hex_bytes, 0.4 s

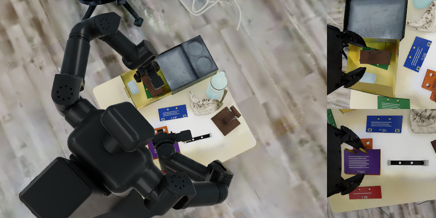R 1 1966 215, 0 100 0, 24 0 -97, 92. L -80 1934 561, 0 100 0, -85 0 -53, 78. Camera 1981, 0 98 20, 100 0 0

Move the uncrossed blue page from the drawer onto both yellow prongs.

7FD80184D8008008003E880080080080080080042B
